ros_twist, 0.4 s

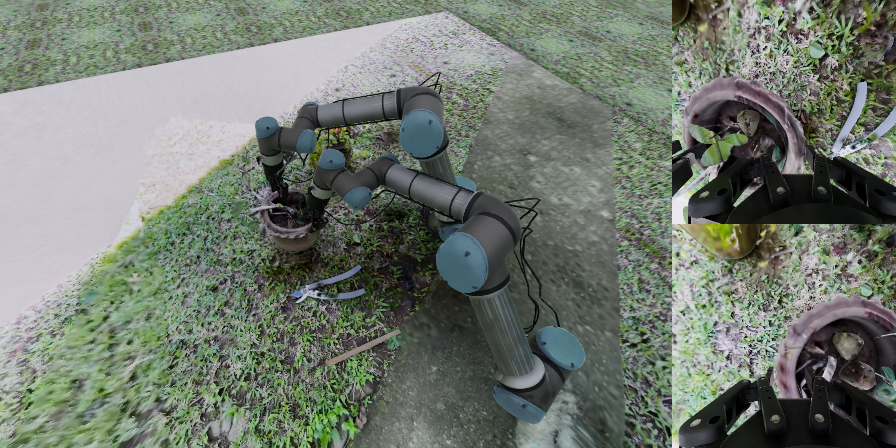R 667 -461 173, 0 1 -100, -42 91 0, 54. L 578 -285 173, 29 -2 -96, -39 91 -14, 54. Camera 645 492 1130, -13 -62 -78, -98 21 0

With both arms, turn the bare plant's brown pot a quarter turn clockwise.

right_twist: {linear: {x: 0.000, y: 0.002, z: -0.011}, angular: {x: 0.00, y: 0.00, z: 0.00}}
right_gripper: {position: 0.054}
left_twist: {linear: {x: 0.003, y: 0.000, z: -0.010}, angular: {x: 0.00, y: 0.00, z: 0.00}}
left_gripper: {position: 0.054}
